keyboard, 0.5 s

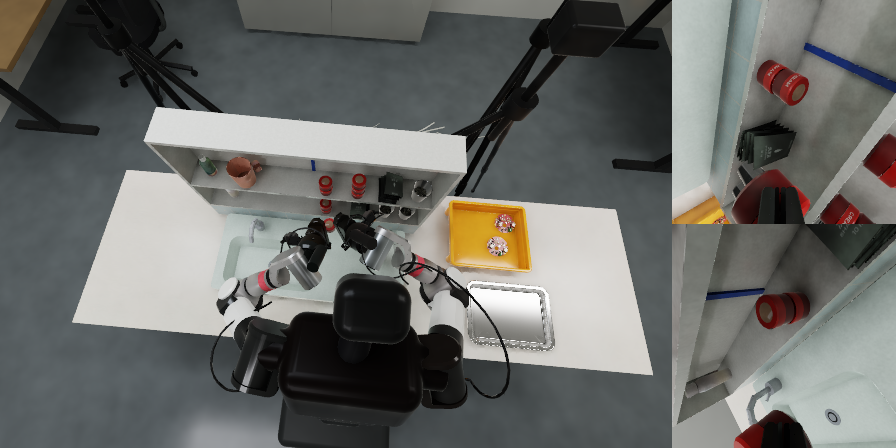R 22 1027 352, -44 73 53, 44 68 -58, 0. L -46 1025 337, 4 70 71, -24 -68 69, 0. Camera 1331, 1 95 32, 100 -1 0

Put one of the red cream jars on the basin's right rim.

R> a6 f120 s57 q1 L> a5 f120 s59 q1
